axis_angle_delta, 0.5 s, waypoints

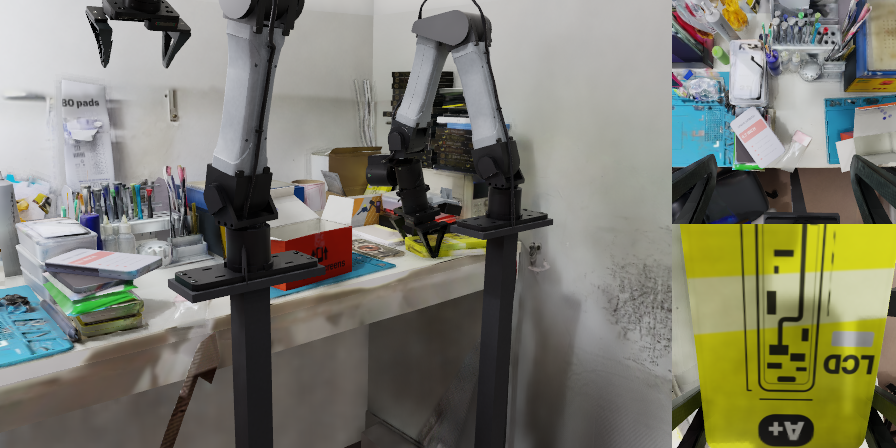R 207 -269 19, -6 -21 -97, -97 25 1, 97. L 274 326 410, 46 1 -89, 1 -100 0, 98. Camera -758 692 375, 78 -58 -22, -60 -80 0

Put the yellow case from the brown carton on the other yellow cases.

right position: 1.4 0.0 7.9; rotation: -0.21 -0.13 0.97 7.1; gripper: 9.8
